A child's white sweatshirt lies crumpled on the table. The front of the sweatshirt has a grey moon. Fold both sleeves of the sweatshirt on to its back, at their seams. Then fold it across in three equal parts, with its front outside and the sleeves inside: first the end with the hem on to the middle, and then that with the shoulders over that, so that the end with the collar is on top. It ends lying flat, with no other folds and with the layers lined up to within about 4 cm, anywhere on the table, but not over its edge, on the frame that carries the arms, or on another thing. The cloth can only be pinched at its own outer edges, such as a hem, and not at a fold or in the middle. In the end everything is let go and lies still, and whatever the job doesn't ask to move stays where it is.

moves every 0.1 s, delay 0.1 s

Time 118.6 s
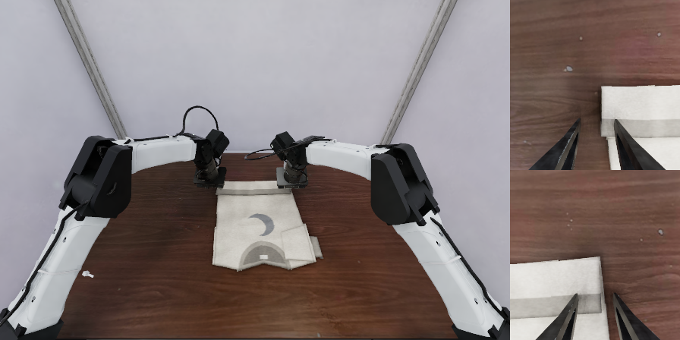C539 R532639399501592540600498501046 L464638397502594535600500494045

hold
hold
hold
hold
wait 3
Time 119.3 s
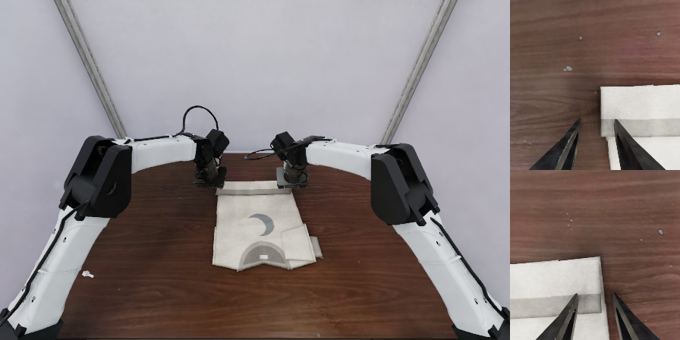C539 R532639399501592540600498501046 L464638397502594535600500494045

hold
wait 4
R500488495498495497500 L500488493499504500500
R500476489497489494500 L500475486498509499500
R501471483495482489500 L500468479497516498500
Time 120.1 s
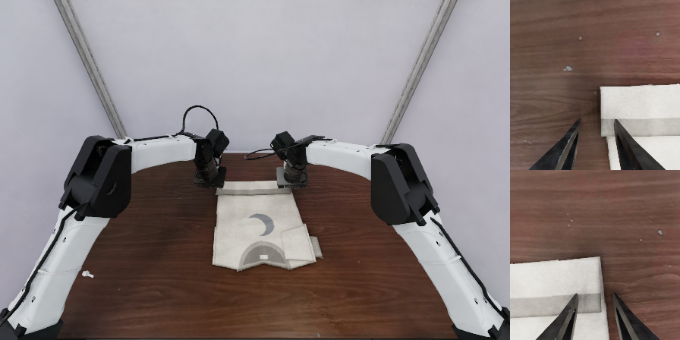C539 R532637399501592540600498502046 L464637397503594535600499493045

R502472477492476486500 L499467473496521497500
R501474471490472483495 L499476465494526497500
R502476469490469482495 L498488459493529498500
R503481465489467481495 L497497455492532498494
